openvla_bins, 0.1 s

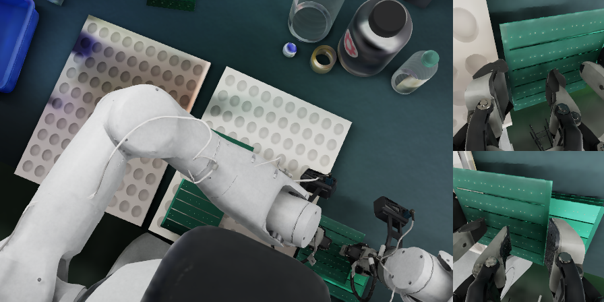R 259 215 1173, -32 -1 95, 85 45 29, 36. L 182 185 1181, 33 29 90, 85 33 -42, 37. Camera 1255, 0 -15 -99

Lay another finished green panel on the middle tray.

122 119 129 128 128 128 74 122 119 129 128 128 128 74
